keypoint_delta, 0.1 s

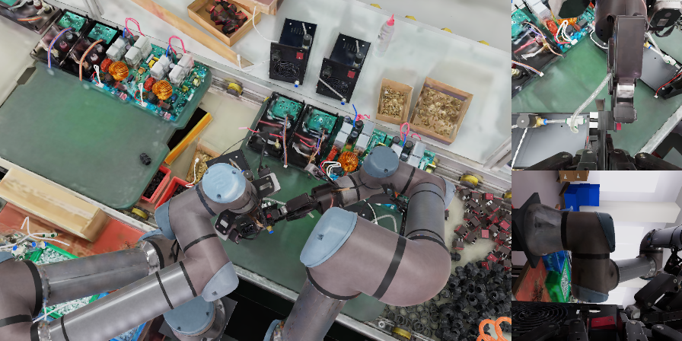R 50 1165 367, -94 0 -35, 0 -100 -1, 31. L 4 1145 374, 22 97 13, 37 4 -93, 9. Camera 1487, 0 92 39, 100 0 0

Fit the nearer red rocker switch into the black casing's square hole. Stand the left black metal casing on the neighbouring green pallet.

R499500506501514494500487497 L500500500497499509504500492
